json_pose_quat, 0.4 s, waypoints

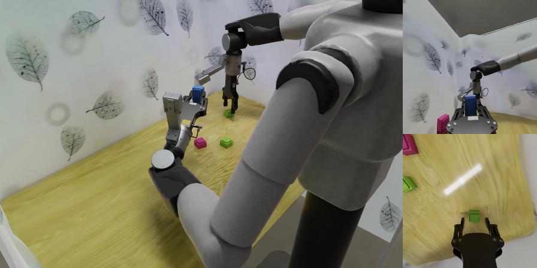R 532 -238 43, 0 1 -100, 92 -40 0, 58. L 453 12 204, 44 -83 34, -89 -47 0, 31. Camera -182 620 632, 60 -59 -54, -70 -71 0
{"right": {"position": [0.532, -0.238, 0.043], "rotation": [0.001, -0.836, -0.549, -0.003], "gripper": 0.058}, "left": {"position": [0.453, 0.012, 0.204], "rotation": [0.422, 0.492, -0.299, 0.700], "gripper": 0.031}}

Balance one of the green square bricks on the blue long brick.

{"right": {"position": [0.532, -0.236, 0.017], "rotation": [-0.001, -0.836, -0.549, 0.002]}, "left": {"position": [0.500, 0.014, 0.202], "rotation": [0.421, 0.496, -0.299, 0.698], "gripper": 0.026}}
